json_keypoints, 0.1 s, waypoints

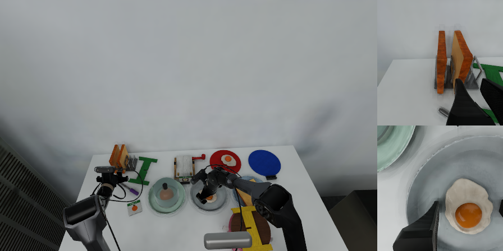R 353 -34 17, 12 11 -99, 67 -74 0, 90. L 466 409 98, 93 -4 -37, -5 -100 -1, 31. Camera -101 59 959, 70 -2 -71, -5 -100 -2
{"right": {"points": [338.3, -47.2, 135.1, 316.4, 6.3, 16.5, 389.6, -75.1, 16.8]}, "left": {"points": [355.0, 414.4, 143.2, 464.9, 384.0, 98.0, 467.4, 434.5, 98.5]}}

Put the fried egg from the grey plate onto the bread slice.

{"right": {"points": [337.8, -46.9, 131.3, 317.9, 6.9, 12.7, 389.8, -74.7, 13.4]}, "left": {"points": [355.4, 414.1, 143.9, 465.3, 384.2, 98.7, 467.8, 433.6, 99.2]}}
